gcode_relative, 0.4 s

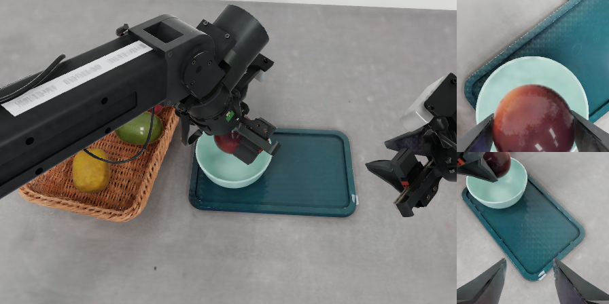R 349 -202 175, 43 50 -75, 75 -66 -1, 40. L 423 -12 104, 29 -21 -93, -60 -80 -1, 61. Camera 72 -20 608, 54 2 -84, 4 -100 0

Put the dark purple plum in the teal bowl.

T1 G91 G1 X0.0 Y0.0 Z0.0 A0.0 B0.0 C0.0 S40.3
T2 G91 G1 X-0.5 Y0.4 Z-36.1 A0.1 B0.1 C0.0 S20.6
